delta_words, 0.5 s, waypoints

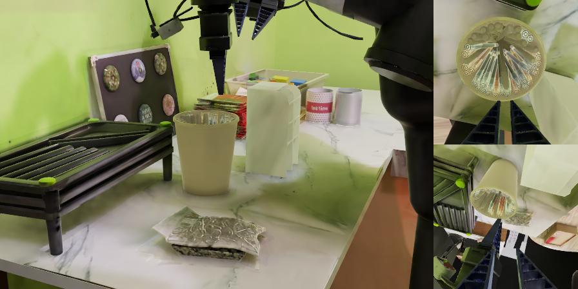R 61 83 1106, -25 83 -51, 97 20 -15, 28. L 7 180 1010, 2 100 2, 8 -2 100, 14. Camera 383, 0 28 96, 100 -1 0

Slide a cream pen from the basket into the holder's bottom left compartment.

R left 1 down 1 near 3 tipnear 1 cw 2 tipleft 2 open 1 L right 13 down 66 away 1 tipnear 2 ccw 2 tipright 1 open 1
